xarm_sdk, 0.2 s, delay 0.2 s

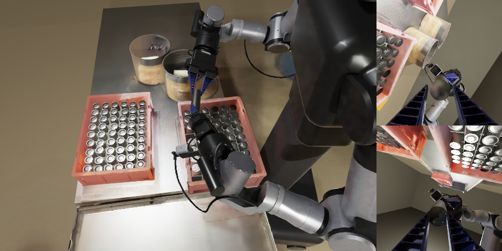R 323 -82 264, 14 91 -39, -95 1 -31, 29. L 321 -2 266, 42 -87 -25, 50 -1 87, 44. Camera 296 468 860, 6 -57 -82, -99 -10 0
right.set_servo_cartesian([322.7, -82.4, 264.4, -142.0, 60.0, -56.8])
right.set_gripper_position(237)
left.set_servo_cartesian([320.9, -1.8, 265.7, 106.1, 25.6, 33.0])
left.set_gripper_position(363)

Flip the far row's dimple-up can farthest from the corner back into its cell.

right.set_servo_cartesian([322.5, -86.6, 264.6, -142.1, 59.9, -56.8])
right.set_gripper_position(0)
left.set_servo_cartesian([321.4, 6.2, 264.6, 106.4, 25.4, 33.2])
left.set_gripper_position(371)
